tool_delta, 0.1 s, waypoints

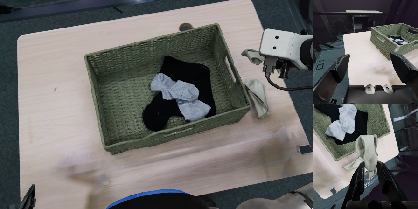R 248 515 297, -32 86 39, 21 -34 92, 21. L -292 553 26, 19 24 95, 98 -6 -18, 82. Camera 734, 0 94 34, 100 0 0

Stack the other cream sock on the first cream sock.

R460515492496501500479 L500500500
